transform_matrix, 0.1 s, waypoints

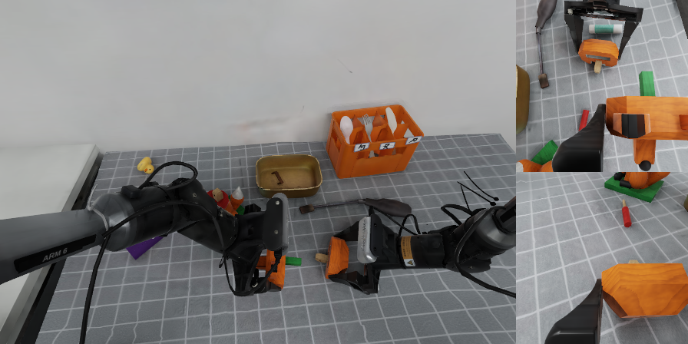R 273 -106 37, 21 77 -60, 96 -26 0, 82. L 225 29 135, 2 -55 -83, -99 10 -9, 82. Camera 11 42 616, 66 2 -75, -1 -100 -3
right matrix: 0.163 0.964 0.209 0.273 0.580 -0.264 0.771 -0.106 0.798 -0.004 -0.602 0.037; gripper: 0.082
left matrix: -0.130 -0.991 0.017 0.225 -0.828 0.100 -0.551 0.029 0.545 -0.086 -0.834 0.135; gripper: 0.082

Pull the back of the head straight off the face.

right matrix: 0.159 0.962 0.221 0.279 0.556 -0.272 0.786 -0.104 0.816 -0.002 -0.578 0.034; gripper: 0.040
left matrix: -0.131 -0.991 0.013 0.226 -0.828 0.102 -0.552 0.029 0.546 -0.083 -0.834 0.135; gripper: 0.041
